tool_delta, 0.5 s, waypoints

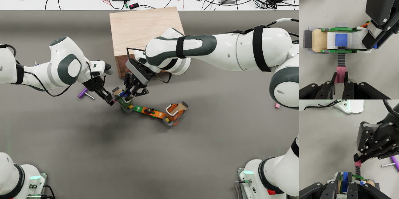R -84 887 407, -59 68 -44, -68 -11 73, 17. L -166 920 386, 42 86 -31, 63 -51 -58, 17. Camera 1028, 2 92 40, 100 -2 0

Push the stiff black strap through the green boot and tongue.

R495504496499501501501 L497501498499499500483
